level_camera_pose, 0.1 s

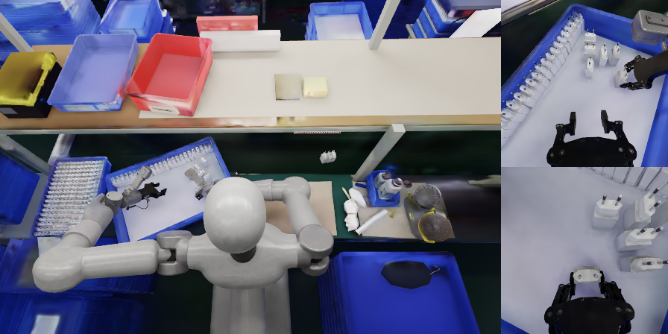R -291 1280 529, -45 82 36, 62 0 78, 36. L -458 1159 500, 41 71 57, 81 0 -58, 42. Camera 1313, -2 89 46, 100 2 0
R427820382455582536562500578036 L385790375541571557581500442042

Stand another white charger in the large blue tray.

R427821382455582536562500578000
